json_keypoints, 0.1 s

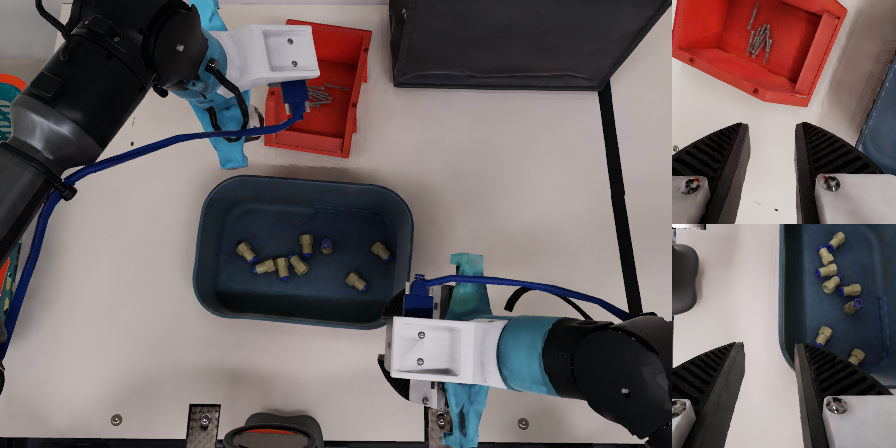R 155 -82 122, 13 57 -81, 99 -6 12, 32. L 412 76 139, 29 -15 -94, -95 -18 -26, 29. Camera 110 -25 691, 28 0 -96, 1 -100 0
{"right": {"points": [139.0, -150.3, 219.7, 128.7, -80.6, 119.1, 180.5, -83.8, 125.2]}, "left": {"points": [377.4, 94.6, 252.5, 389.0, 72.0, 132.7, 435.2, 80.6, 145.5]}}

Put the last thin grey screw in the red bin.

{"right": {"points": [138.3, -150.3, 230.5, 131.6, -77.1, 132.0, 184.2, -81.1, 139.9]}, "left": {"points": [371.5, 98.7, 254.0, 381.6, 75.0, 134.1, 429.0, 83.8, 146.8]}}
